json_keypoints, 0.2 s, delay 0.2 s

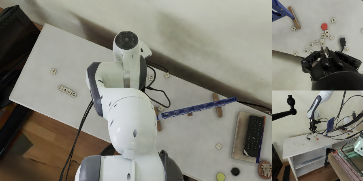R 562 252 62, -14 -5 -99, -32 95 0, 17. Camera 381 127 1266, 12 6 -99, 43 -90 0
{"arm": {"points": [578.8, 257.6, 180.5, 568.3, 234.1, 61.8, 556.6, 269.1, 61.7]}}

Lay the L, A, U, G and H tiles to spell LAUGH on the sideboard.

{"arm": {"points": [464.7, 330.0, 191.1, 468.1, 311.2, 72.2, 449.8, 319.3, 72.0]}}
